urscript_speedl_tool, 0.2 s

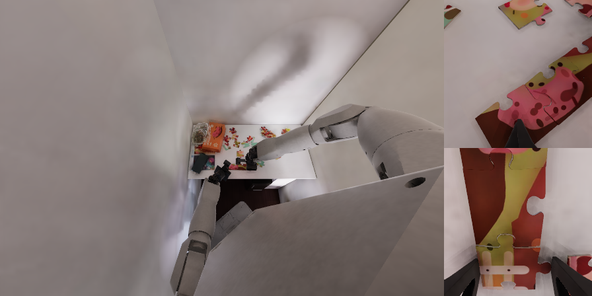R 193 970 328, 0 100 -2, 4 2 100, 56. L 37 967 313, 47 62 62, 79 1 -61, 0. Base. Head -38 65. Camera 983, 0 90 44, 100 0 0

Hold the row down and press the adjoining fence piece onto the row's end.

speedl(in_tool([0.006, -0.007, -0.002, 0.01, 0.01, -0.01]), a=5) # right
rq_move(70) # right
speedl(in_tool([0.000, 0.000, 0.000, 0.00, 0.00, 0.00]), a=5) # left
rq_move(255) # left
set_base([0.000, 0.000, 0.00])
set_head([0.00, 0.00])
